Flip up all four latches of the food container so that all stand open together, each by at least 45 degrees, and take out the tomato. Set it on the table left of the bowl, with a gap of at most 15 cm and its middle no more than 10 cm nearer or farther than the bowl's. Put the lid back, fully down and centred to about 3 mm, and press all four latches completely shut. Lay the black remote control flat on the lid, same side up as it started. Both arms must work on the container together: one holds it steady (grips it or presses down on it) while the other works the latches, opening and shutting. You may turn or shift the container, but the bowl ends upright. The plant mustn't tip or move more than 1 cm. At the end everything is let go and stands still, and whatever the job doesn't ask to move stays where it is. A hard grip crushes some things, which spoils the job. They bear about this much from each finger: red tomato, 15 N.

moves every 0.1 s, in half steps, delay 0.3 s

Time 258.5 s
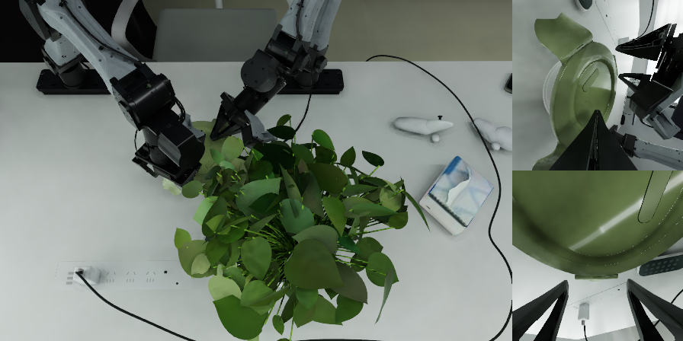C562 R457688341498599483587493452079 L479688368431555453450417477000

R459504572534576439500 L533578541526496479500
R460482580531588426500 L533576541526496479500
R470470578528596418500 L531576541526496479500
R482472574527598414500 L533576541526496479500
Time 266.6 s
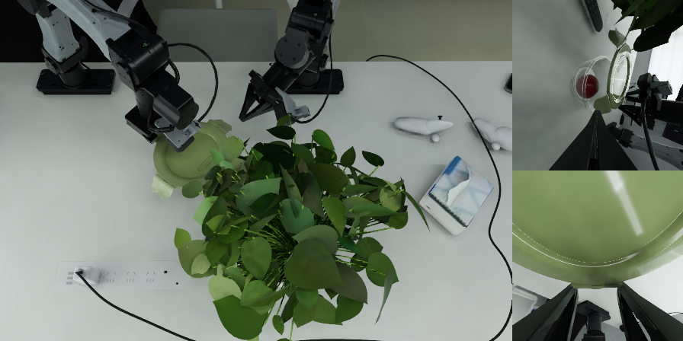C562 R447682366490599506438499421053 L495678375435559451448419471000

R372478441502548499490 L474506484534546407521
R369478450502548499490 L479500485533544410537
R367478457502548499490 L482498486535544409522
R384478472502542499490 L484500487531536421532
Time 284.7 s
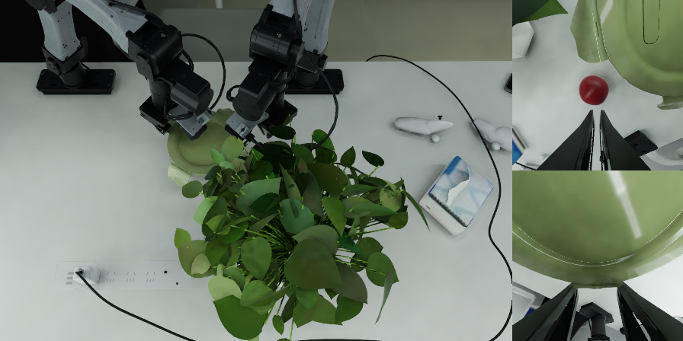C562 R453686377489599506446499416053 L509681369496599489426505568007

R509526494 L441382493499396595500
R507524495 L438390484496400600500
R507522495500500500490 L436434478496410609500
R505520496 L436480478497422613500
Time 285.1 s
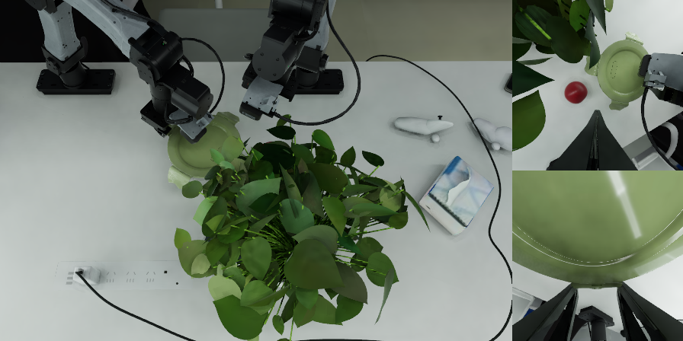C562 R453690377489599506446499416053 L503663370467591475408474527000

R505516496 L438552479502440604500
R504516499 L440584474500456594500
R504514499 L436580458495470571500
R504514499 L432556447490480551500
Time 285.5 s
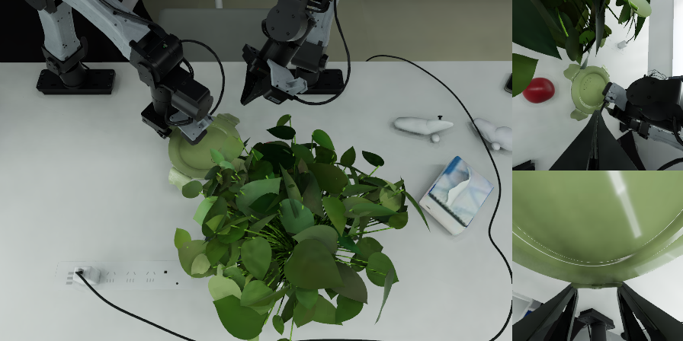C562 R453691377490599505446499416053 L496659371444569454426434490000

R504514499 L432522443481488533500
R503514497 L447524446480492521500
R503512497 L468522463484494513500
R502512499 L481522473487496510500
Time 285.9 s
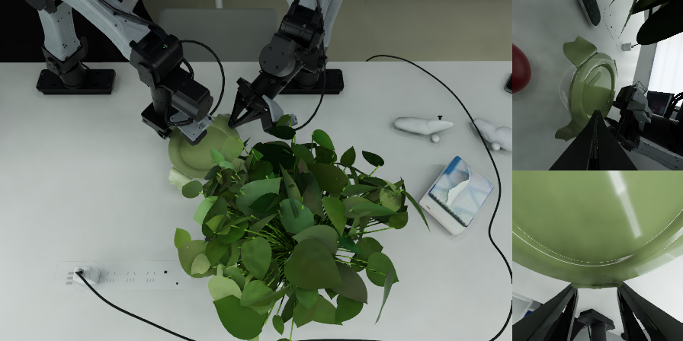C562 R453692377490599505446499416053 L488681371435559453447420472000

R500512500 L492512484490496506500
R500510500 L497510493493496505500
R500506500 L513528510503496497500
L521548522512494491500
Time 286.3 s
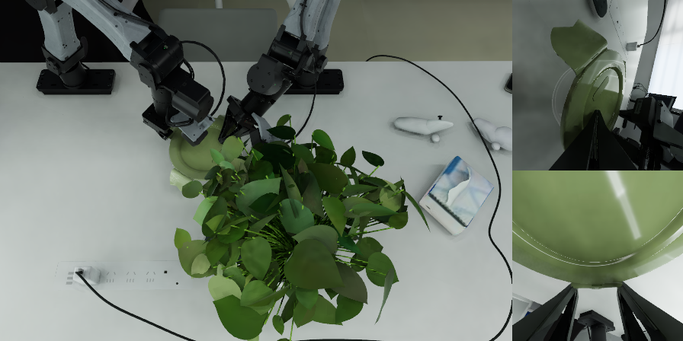C562 R453692377490599505446499416053 L483689367433557452450418472000

L533568534519494484500
L542588546528494478500
R521504483487498477490 L541586544528494478500
R543504466473494453490 L541584544528494478500
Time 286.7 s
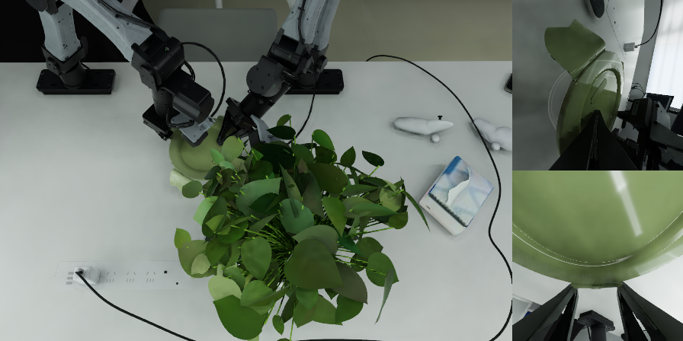C562 R453693377489599505446499416053 L482690367433556451451417473000

R549500461458494431490 L541584544528494478500
R561492459448494417490 L539584545528494478500
R573472452439496404490 L561620573544492465500
R585448443432496393490 L584656600559492453500
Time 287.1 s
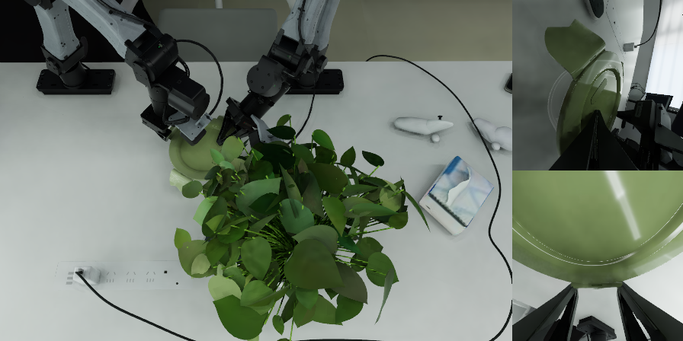C562 R453693377498600500446499416053 L482690367432555451451417474000

R585426443428496388490 L584654600559492453500
R584406446426496383490 L582648599557492454500
R575394451428498387490 L580648600555492455500
R566384459428498388490 L580646600556494457500
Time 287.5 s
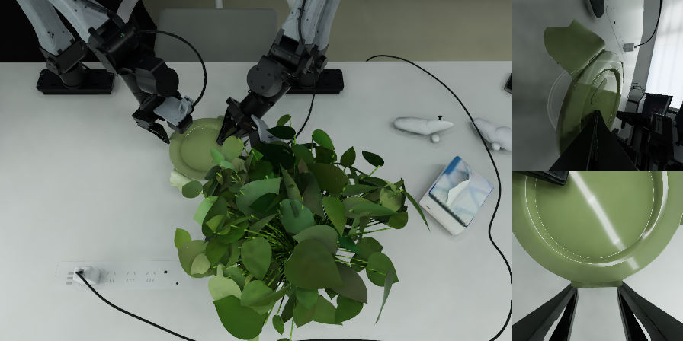C562 R455695376535591477447499415053 L482690367433555451451417473000

R542418475443498410490 L577646603558496456500
R519454488456498431490 L573644604559496458500
R517452489468498450490 L576646606559496458500
R518452491479498468490 L575646604559496458500
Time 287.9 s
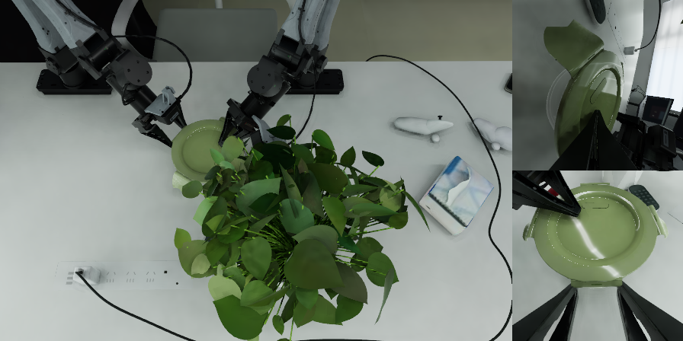C562 R458696373564565459447499415053 L483690366435556449451417472000

R516454492486498480490 L575646604559496458500
R513454490488498481490 L575646604559496458500
R513454490489500483527 L575646604559496458500
R514454492489498483527 L575646604559496458500
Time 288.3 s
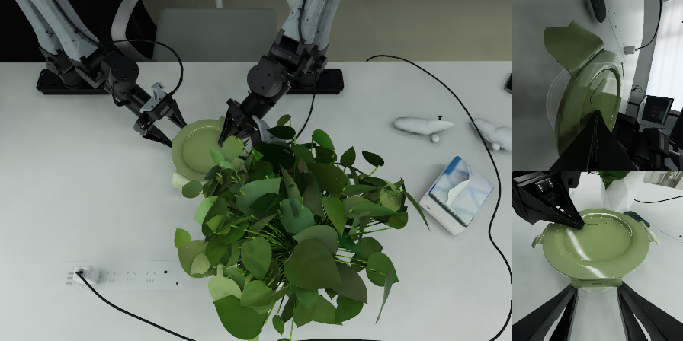C562 R458695373574548453447499415053 L483690366434556449451417472000

R512462493490500487520 L575644604557496458500
R505480496496500495500 L575646604557496458500
R485508510506500509500 L553608576541498469500
R463532521512500521500 L531570546525498482500
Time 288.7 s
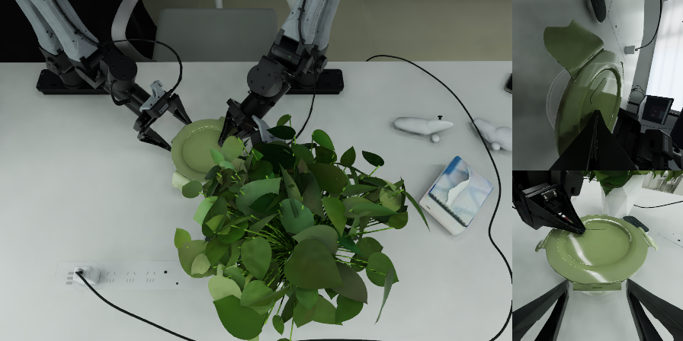C562 R459694373576545453447500415078 L483690366434556450451417472000

R453522540512490525500 L531574546525498482500
R448514555512482532500 L533580547529498480500
R444508539505454545500 L533580547529498480500
R442516521499430563500 L533578547527498481500
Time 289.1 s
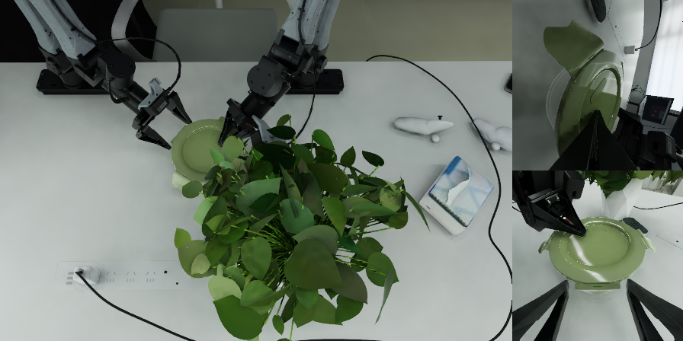C562 R458693374576546453448499415079 L483690366434556449451417472000

R431520482495418581500 L533578547527498481500
R427514473493408591500 L533578547527498481500
R433508471496402594500 L533580547529498480500
R441512480500400594500 L533580547529498480500
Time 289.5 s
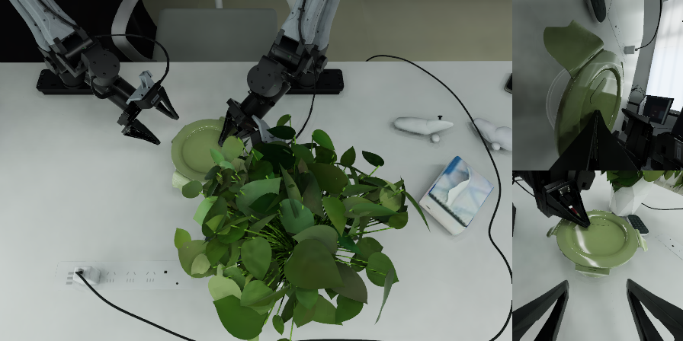C562 R451688373574557463463488408079 L483690366434556449451417472000

R454514486504400597500 L533578547529498480500
R458512486503402600500 L533578547527498481500
R469512482502406603500 L533578547527498481500
R478510483500406605500 L533578547529498480500
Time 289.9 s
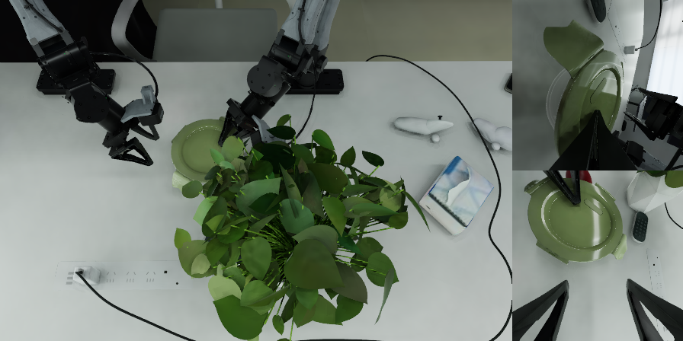C562 R447683357556580481509471405079 L483690366434556449451417472000

R496510484502412603500 L533578547527498481500
R506508483501418596500 L533578547529498480500
R509508490501442573500 L533580547529498480500
R507508495501462551500 L533580547529498480500
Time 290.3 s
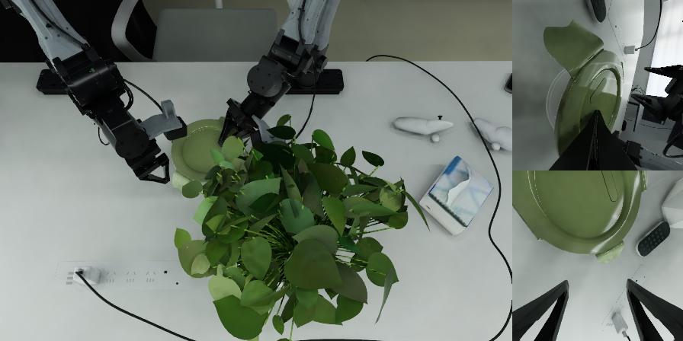C562 R453682344525596490559477423079 L483690366434556449451417472000

R480506514506480538500 L533580547529498480500
R467504519509490529500 L533578547527498481500
R459506527512496525500 L533578547527498481500
R462508530512496521500 L533578547527498481500
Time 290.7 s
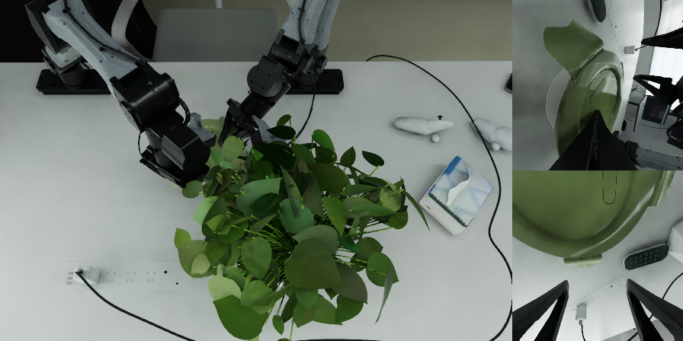C562 R464683337504599486583489445079 L483690366434556449451417472000

R467508526512498519500 L533578547527498481500
R469508525511498517500 L533578547527498481500
R471506524511498517500 L533578547527498481500
R478506521510498513500 L533580547529498480500
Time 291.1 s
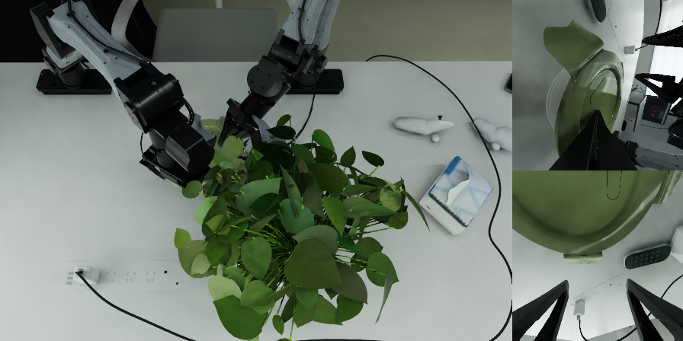C562 R463683337500599486584492447079 L483690366434556449451417472000

R483504517508500510500 L533578547529498480500
R490502513505500507500 L533578547529498480500
R494500507 L533578547527498481500
L533580547529498480500
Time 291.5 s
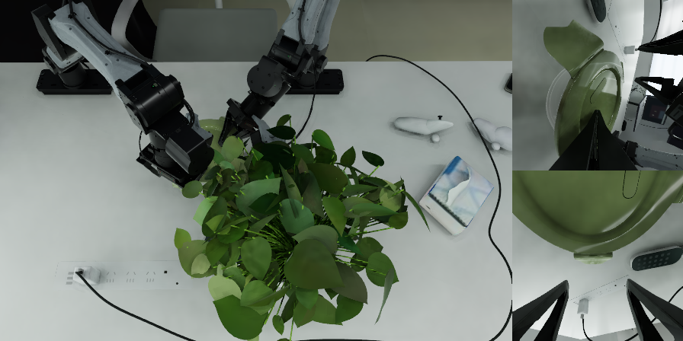C562 R461683338495599489585498447079 L483690366434556449451417472000

L533580547529498480500
L533578547527498481500
L533576547527498481500
R509514501496500500500 L521512531512500491500
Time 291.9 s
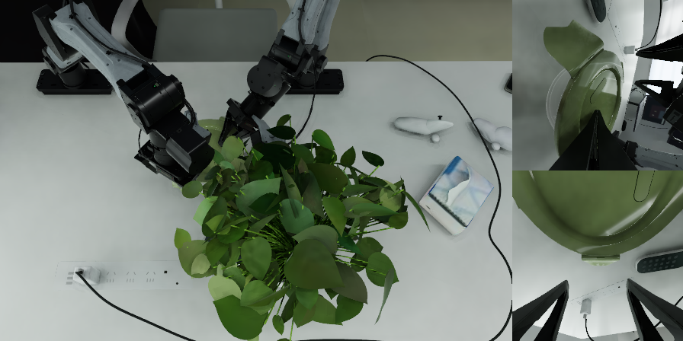C562 R460684340492599490585502448079 L483690366434556449451417472000

R515528505493500503500 L509450512497502503500
R514526503494500502500 L503452514497496503500
R512518502 L490462506493490503500
R504508494 L477484513496490501500
R500506494 L469494521497490503500
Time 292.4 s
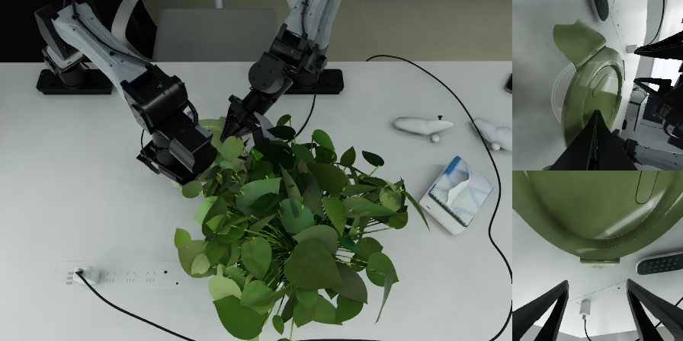C562 R460685341491599489586502449079 L484688368434557450451418471000

R498506494 L473492508494492507500
R498506494 L478492498490494508500
R497506497 L486506486490494508500
R497506499 L490520485491494506500
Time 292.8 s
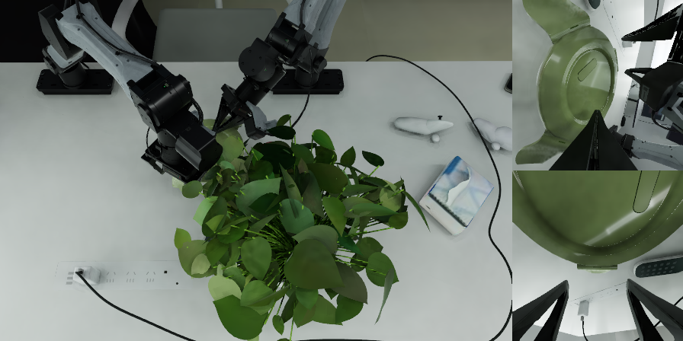C562 R462686341491599488586501449079 L479685373434557452450418472000

R507520502497502499500 L500538496498494501500
R515532500494502496500 L508544503503496497500
R510532505497502497495 L520550514507496491500
R509518507497500499495 L537574528518494480500
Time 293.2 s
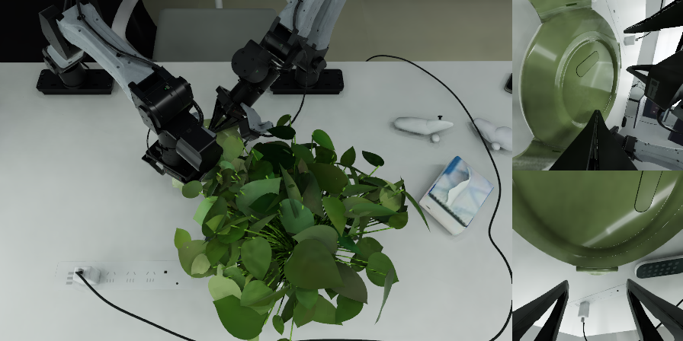C562 R462688341491599488586502448079 L477689373434558452449419472000

R510500505 L540574531519494477500
R510492503 L540572530519496477500
R506492504499498496465 L540570530517496478500
R505488502499498496465 L540570530517496478500
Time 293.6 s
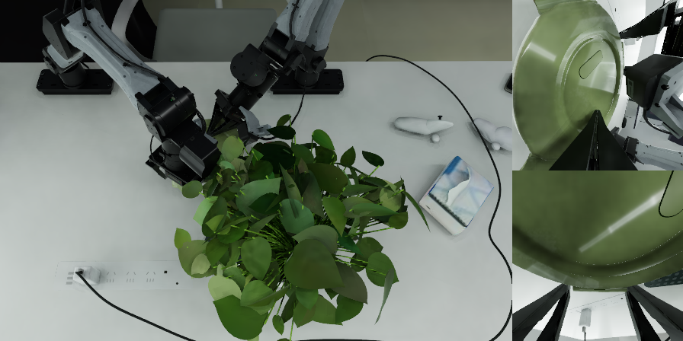C562 R461694342490599488585503447075 L476690372433556451451417472000

R504486500499498498481 L540570530517496478500
R503484501499498496488 L540570530519496477500
R489484511497526497488 L542570531519496477500
R473482519496554495488 L547570531519496477500
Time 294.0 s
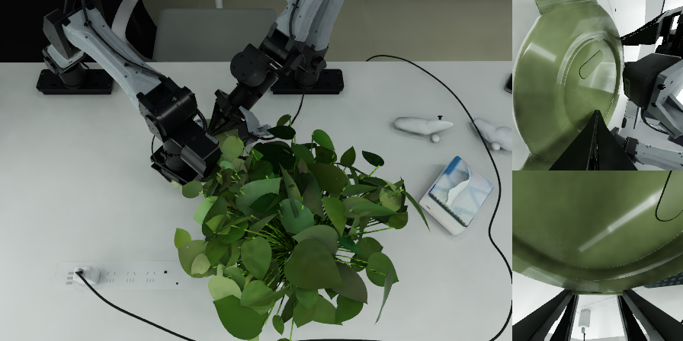C562 R462694342490599488585502447052 L476690372434556451451417472000

R457484538496580495490 L548570530520496479500
R451484549497596493490 L551570532520496479500
R452484564497608493490 L552570529520496479500
R456482573497616493490 L551570527518498480500
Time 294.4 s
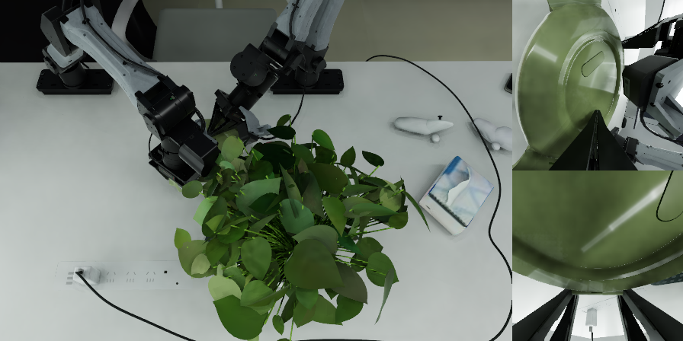C562 R459694343487599488578503438052 L476690372434556451451417472000

R466482584496620491490 L549570522518498480500
R477482590496622491490 L547570520518500480500
R492482594496620491490 L541570518520500479500
R504480593494618491490 L539572517522500479500
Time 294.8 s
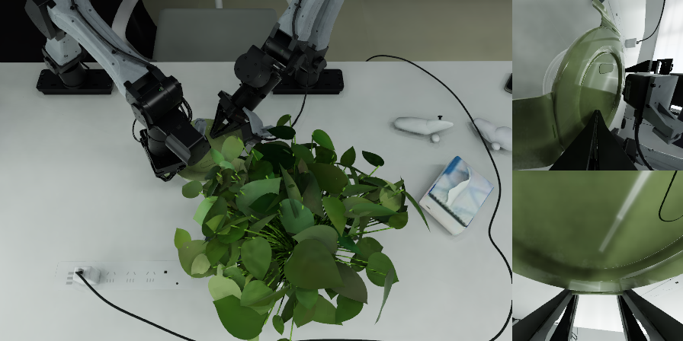C562 R449694353481598495540502408052 L478690371434556450452417471000

R518480585494610491490 L547592531530498471500
R526480578494602490490 L556612545537498464500
R554484545481580462490 L564626559544496459500
R581486515466560436490 L573640570549496455500
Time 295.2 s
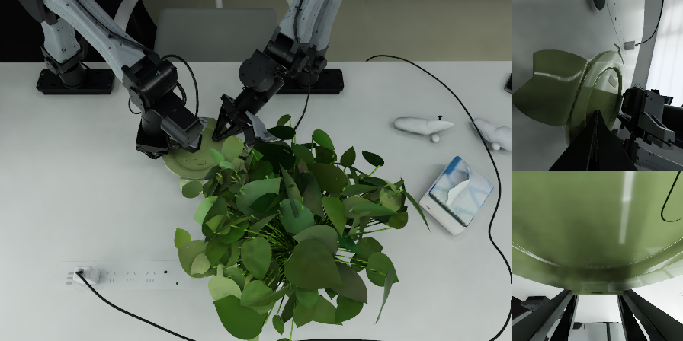C562 R445694368479598504487502401052 L479690369433555450452417472000

R588480489452536416490 L576638573549494455500
R592472466443520404490 L579638576546494454500
R600452448432508391490 L582638577546492454500
R608430436424504382490 L584638577546492454500
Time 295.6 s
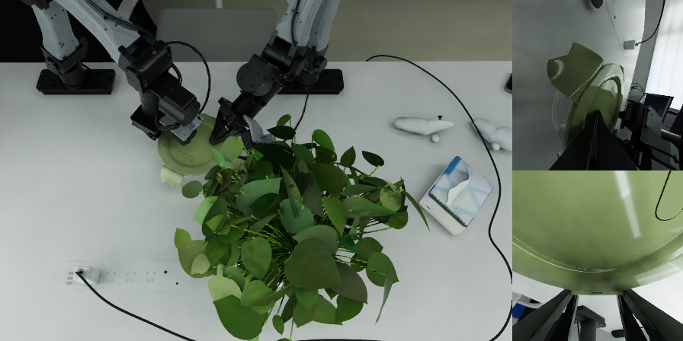C562 R446694379491599506451500413052 L478690367432556452452417472000

R606408435419502375490 L584638577546492454500
R601386435415500372490 L585638579546492454500
R593372440417500376490 L583638579546492454500
R582360446417500376490 L583638579546494454500
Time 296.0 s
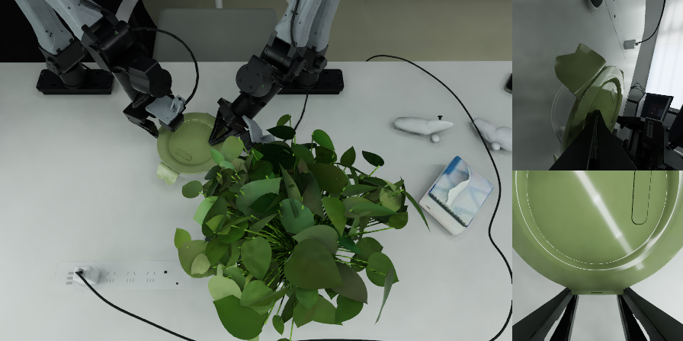C562 R448696380529594482446501416052 L478690367432556452452417472000

R558396462429500397490 L582638582547494456500
R536432477442500418490 L580638583549496455500
R531432481452498433490 L577638586549496455500
R529430482462498448490 L575638587549496455500
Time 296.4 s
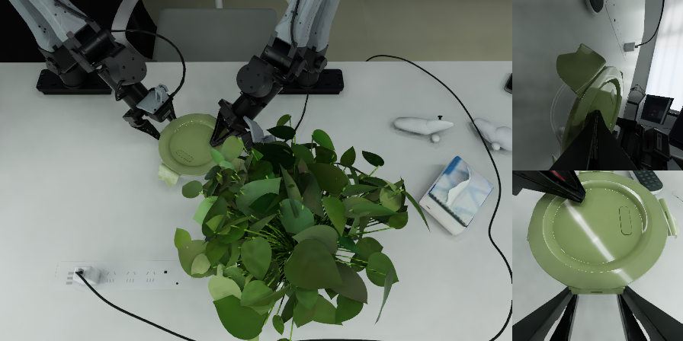C562 R451697378558573463445501416052 L478690366434556450452417472000

R528430483473498463490 L577638586549496455500
R528432485478498472490 L580638584549496455500
R528432485479498474528 L580638584549494455500
R528432483479498474528 L579638585549496455500
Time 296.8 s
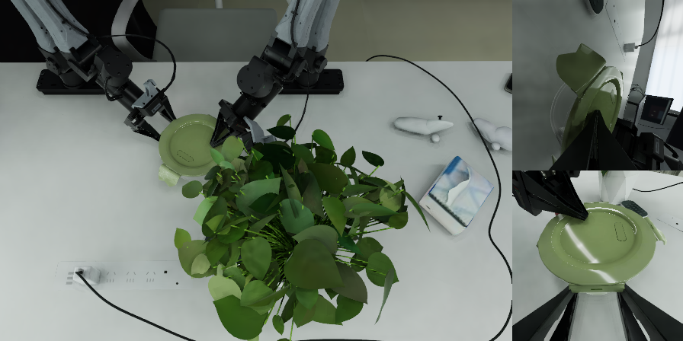C562 R452697377571553454445501416053 L478690366433556450452417471000

R525440486483498479520 L579638585549496455500
R520456490488498485500 L579638585549496455500
R499482503497498497500 L555598558533496468500
R479508517504498511500 L531560531517498483500
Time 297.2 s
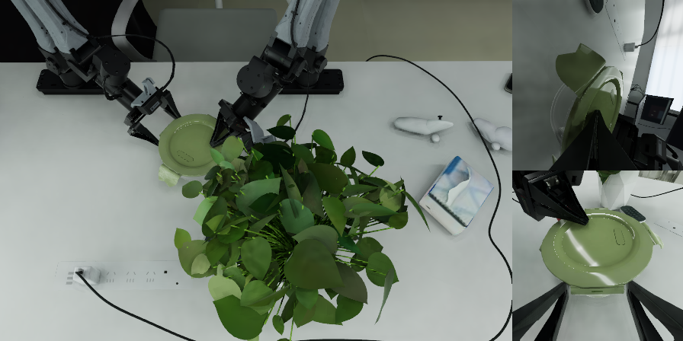C562 R453695377572550453445501417079 L478690366433556450452417471000

R465494525505498513500 L532562533518498480500
R455484533508498516500 L534568532520498479500
R455488528501458536500 L533568534520498479500
R458504525494418556500 L534568532520498479500
